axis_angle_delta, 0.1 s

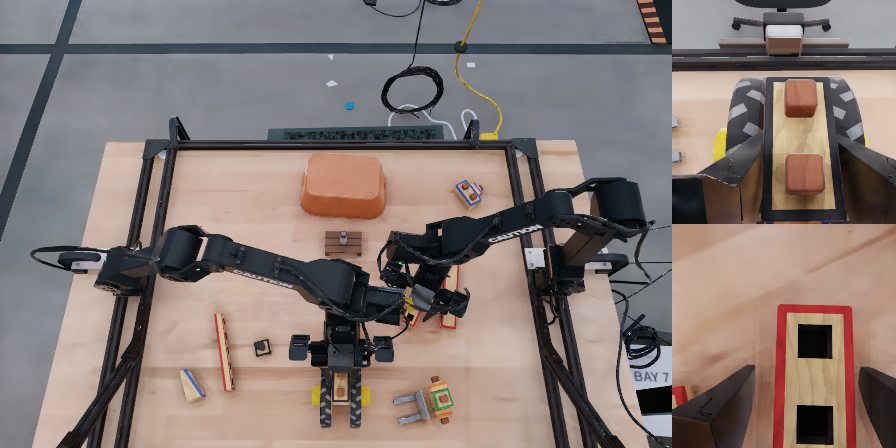R -62 -155 31, -44 24 -86, 45 89 1, 53. L -215 -2 126, -71 1 -70, 2 100 0, 31. Camera -298 -4 1021, 41 1 -91, 0 -100 -1

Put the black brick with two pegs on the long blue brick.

right position: 0.0 0.0 0.0; rotation: -0.69 0.02 -0.72 0.4; gripper: 5.4
left position: 0.0 0.1 -0.6; rotation: 0.79 -0.60 0.10 1.3; gripper: 0.0
